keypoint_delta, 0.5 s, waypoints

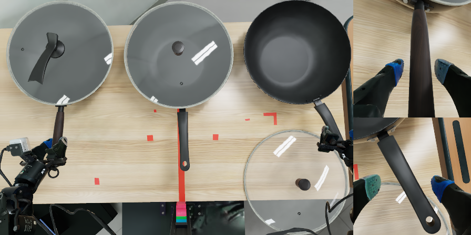R 449 735 26, 9 78 62, 99 -1 -13, 69. L -369 762 -2, 19 66 73, 92 -37 10, 43. Camera 851, -2 100 9, 100 2 0

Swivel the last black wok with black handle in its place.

R452524491510500504500500498 L500492499523491502481508499
